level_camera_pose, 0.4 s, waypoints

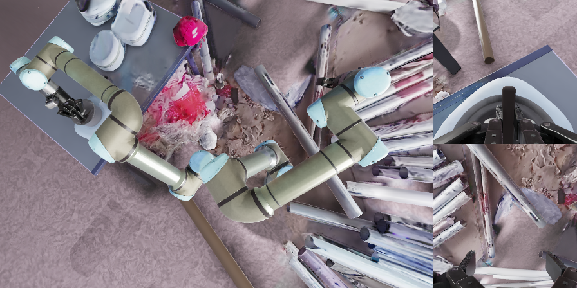R 380 779 411, 13 88 46, -97 2 24, 88. L -781 916 372, 24 88 -42, -92 6 -39, 16. Camera 1667, -10 97 23, 99 11 0
R595695353513588546403502524088 L305729343524588458408506461016

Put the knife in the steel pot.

L305728343523588458408505461048
